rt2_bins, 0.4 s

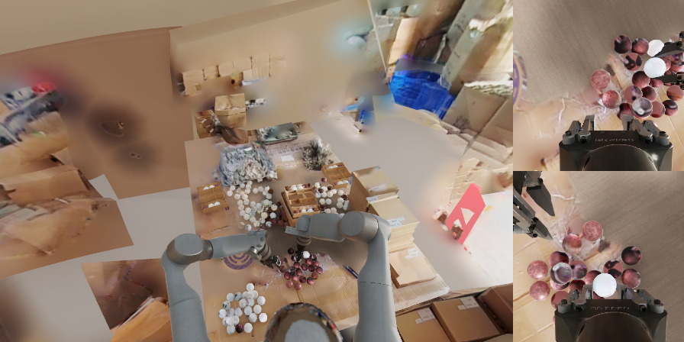R 515 -167 71, -1 3 -100, 93 -36 -2, 36. L 472 -46 72, -2 -37 -93, -32 -88 36, 41. Camera -51 68 1310, 70 -4 -71, -8 -100 -2

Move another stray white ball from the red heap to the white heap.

0 122 144 133 134 130 123 192 116 139 136 131 124 109 152
